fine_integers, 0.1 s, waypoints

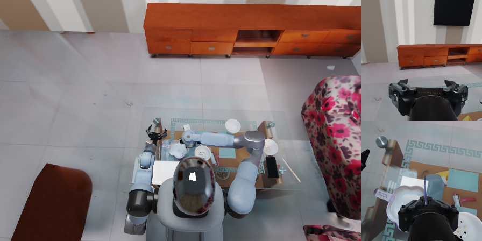R 450 13 65, 29 6 -96, 19 -98 -1, 7. L 537 205 147, 95 -16 -28, -16 -99 0, 103. Camera -97 42 1384, 48 1 -88, 3 -100 1
44984,1329,6495,-30557,-2978,-4592,734,53736,20478,14659,24288,-2050,18266,10340

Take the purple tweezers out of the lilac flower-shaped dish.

50658,-4507,2995,-30657,-2827,-4688,0,53736,20478,14659,24287,-2050,18266,10340
